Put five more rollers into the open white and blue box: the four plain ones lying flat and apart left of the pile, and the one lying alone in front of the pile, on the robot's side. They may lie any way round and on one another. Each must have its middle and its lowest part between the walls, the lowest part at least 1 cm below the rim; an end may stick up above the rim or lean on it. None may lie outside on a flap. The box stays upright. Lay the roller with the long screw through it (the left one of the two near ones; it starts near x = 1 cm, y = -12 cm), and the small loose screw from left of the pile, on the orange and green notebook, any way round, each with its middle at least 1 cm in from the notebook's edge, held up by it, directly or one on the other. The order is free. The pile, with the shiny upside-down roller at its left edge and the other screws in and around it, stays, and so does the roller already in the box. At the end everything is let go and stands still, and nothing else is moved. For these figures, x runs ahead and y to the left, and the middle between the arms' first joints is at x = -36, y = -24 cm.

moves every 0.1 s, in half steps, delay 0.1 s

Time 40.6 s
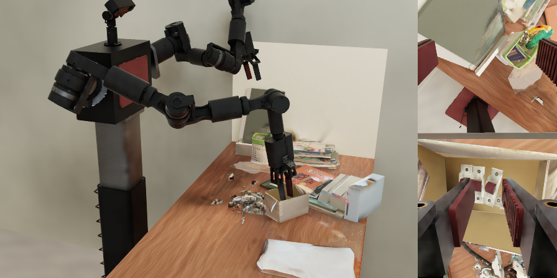C520 R569696641518598501423515438026e477613614 L554632799528596492533483407086e523601753

R501474502496478499500
R501474502496478499500
R501472502497478499500
R498472501497478499500
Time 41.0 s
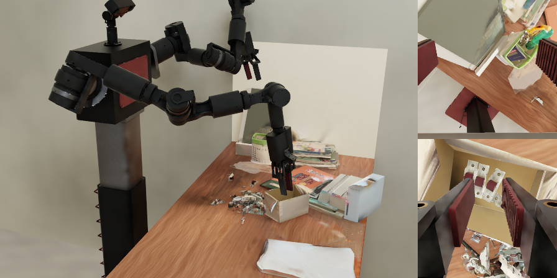C520 R569690642518598502437513424026e478610614 L554632799528596492533483407086e523601753

R498474501496480499500
R501474502496478499500
R501472502496478499500
R500472500496480499500
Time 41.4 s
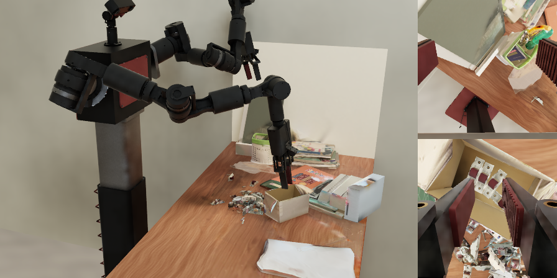C520 R569684642518598502451511414026e478607613 L554632799528596492533483407086e523601753

R499474503496478499500
R499474503496478499519
R501472502496478499519
R501472502496478499514
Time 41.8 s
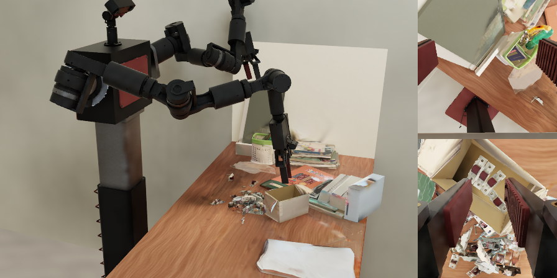C520 R569679642518598502467508406041e479604613 L554632799528596492533483407086e523601753

R499472503496478499500
R500484500497488499500
R502496499
hold
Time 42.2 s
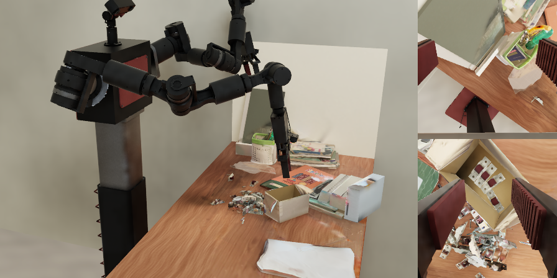C520 R569675643518598501476506403044e479602613 L554632799528596492533483407086e523601753

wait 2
R491506505500498500500e499508498
R471524519498488505500e496528499
R443546536495474508500e490550508
R419564551493466511500e482574509
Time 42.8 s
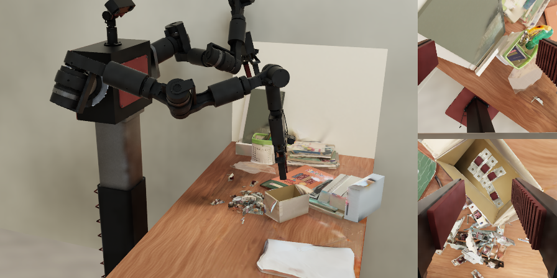C520 R564678645516599501483504402044e478607613 L554632799528596492533483407086e523601753

R397574555492460514500e474590512
R380574557492456514500e464600513
R370568552494456513500e455604510
R367558544498458511500e447604511
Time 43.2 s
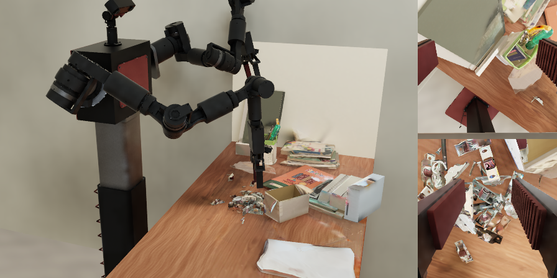C520 R539694657506600499518498402044e471627615 L554632799528596492533483407086e523601753

R373548536499462509500e442596511
R384536526500470506500e442584511
R402524517502476506500e447568511
R426516512501484504500e458550509
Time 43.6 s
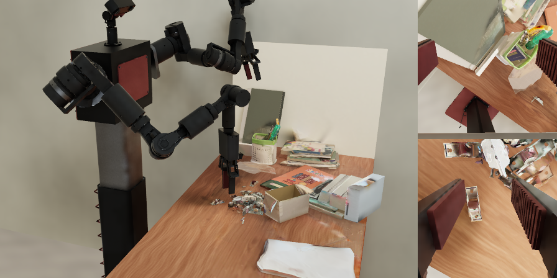C520 R515702663500600499542499409044e461643617 L554632799528596492533483407086e523601753

R458510507501492502500e474528505
R484504502e490512502
hold
hold
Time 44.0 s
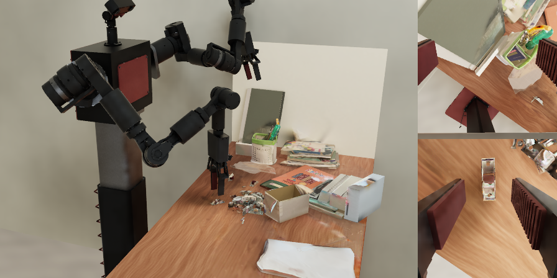C520 R509703664500600499545500411044e456648618 L554632799528596492533483407086e523601753

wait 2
R500512500500498500495
R500524500500498500495
R500528500500498500495
R500528500500498500494
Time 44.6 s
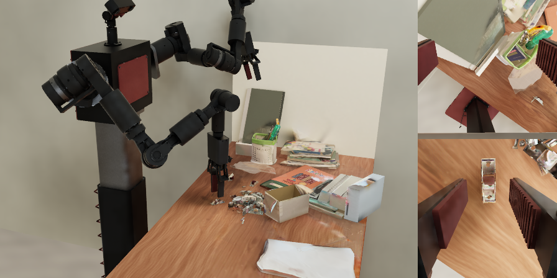C520 R509705664500600500546500411039e456649618 L554632799528596492533483407086e523601753

R500526500500500500495
R498528501
R498522501
R500516500
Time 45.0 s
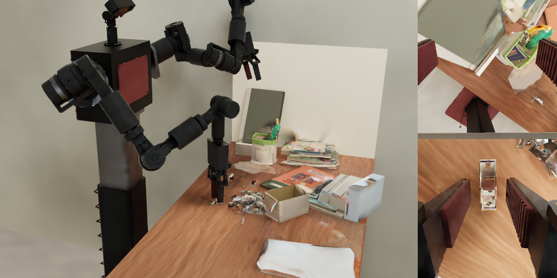C520 R509711664500600499546500411034e454651617 L554632799528596492533483407086e523601753

R500512500500498500495
R498508501500498500495
R500504500500500500493
R500502500500500500493
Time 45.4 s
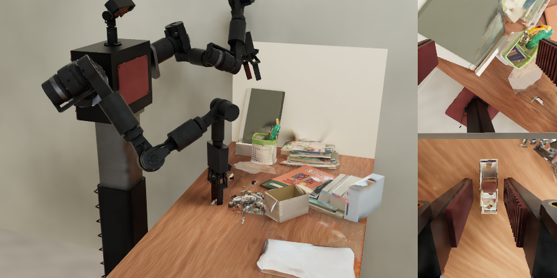C520 R509713664500600499547500412029e453652617 L554632799528596492533483407086e523601753

R500500500500500500493
R500500500500500500493
R500500500500500500493
R500500500500500500493
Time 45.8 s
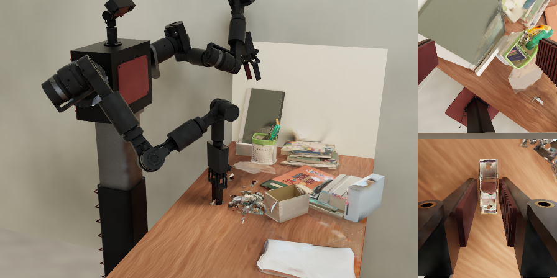C520 R509713664500600499547500412019e453652617 L554632799528596492533483407086e523601753

R500500500500500500493
R500500500500500500493
R500500500500500500495
R500500500500500500495
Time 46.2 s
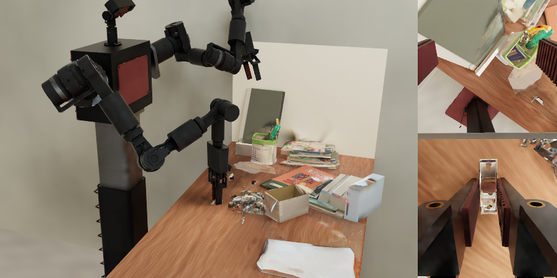C520 R509713664500600499547500412015e453652617 L554632799528596492533483407086e523601753

R500488500500500500506
R500476500
R502472499
R503472501
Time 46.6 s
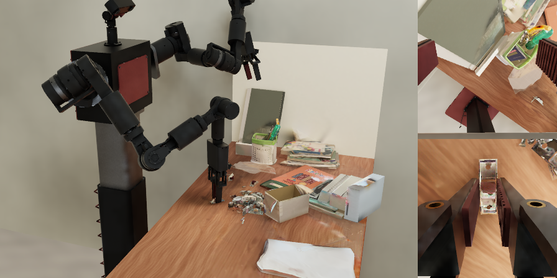C520 R509711664499600499547500412015e454651617 L554632799528596492533483407086e523601753

R501470502
R500470500
R500472500
R502472499
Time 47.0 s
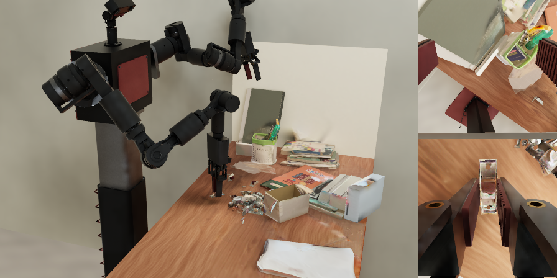C520 R509704664499600499547500412015e456649618 L554632799528596492533483407086e523601753

R503484501
R501494502
hold
hold
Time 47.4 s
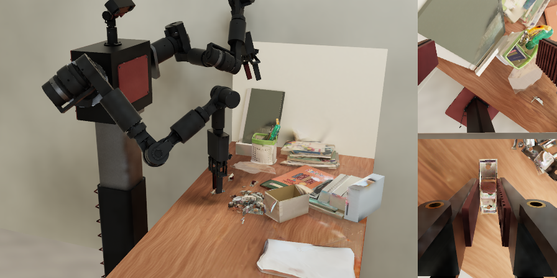C520 R509702664500600499547500412015e458647618 L554632799528596492533483407086e523601753

hold
R510500498e504494501
R539494496501500497500e517482500
R576486493500498494500e532464501
R606478487501498491500e545446501
R629468480502498489500e552432502
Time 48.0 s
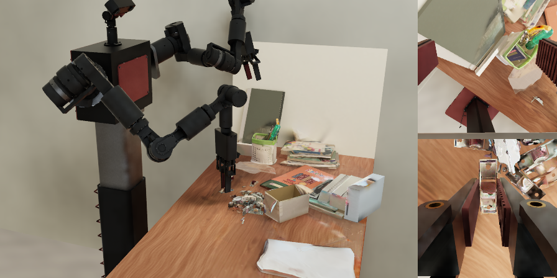C520 R523700662503600500549498413015e463640618 L554632799528596492533483407086e523601753

R645454472502498487500e555420503
R649444465502500487500e553410504
R644436458503502484500e548406504
R631432456503502484500e539410501
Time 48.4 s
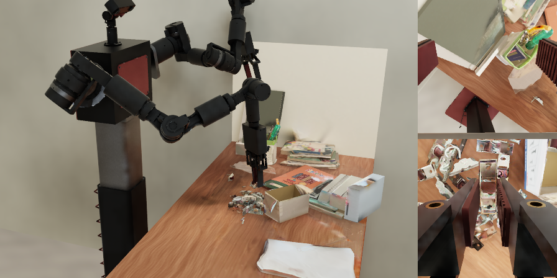C520 R550691657512599501550495414015e472626619 L554632799528596492533483407086e523601753

R614434456501502485500e533414503
R592440460502502487500e524424502
R567452469503500490500e515442501
R537470480501500496500e509466501
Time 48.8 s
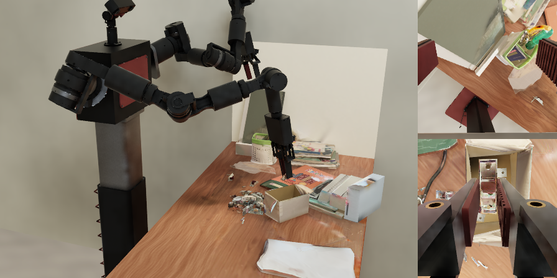C520 R572679648522597503549491414015e479610619 L554632799528596492533483407086e523601753

R514488493e503486501
R504496499
hold
hold
